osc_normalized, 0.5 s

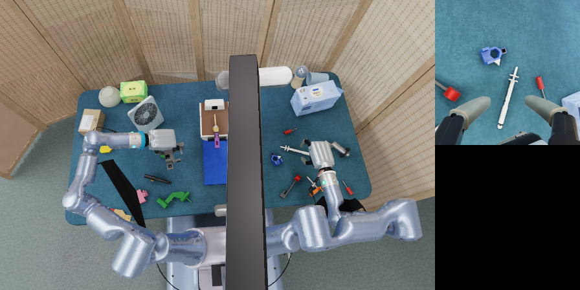R 331 -351 186, 36 33 -87, 93 -5 36, 38, tips 3 69 132, 5 130 139, -7 87 84, -25 86 81, -44 91 80. L 378 199 179, -10 -1 -99, 15 -99 -1, 35, tips -1 65 136, 1 123 144, 11 83 87, 29 84 82, 48 90 80. Camera -38 22 1253, 37 -2 -93, -8 -100 -1

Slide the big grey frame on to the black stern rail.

[0.000, 0.000, 0.000, 0.000, 0.000, 0.000, 0.11, 0.000, 0.000, 0.000, 0.000, 0.000, 0.000, 0.000, 0.000, 0.000, 0.000, 0.000, 0.000, 0.000, 0.000, 0.000, 0.041, -0.301, 0.102, -0.009, 0.014, -0.190, 1.00, 0.000, 0.000, 0.000, 0.000, 0.000, 0.000, 0.000, 0.000, 0.000, 0.000, 0.000, 0.000, 0.000, 0.000, 0.000]
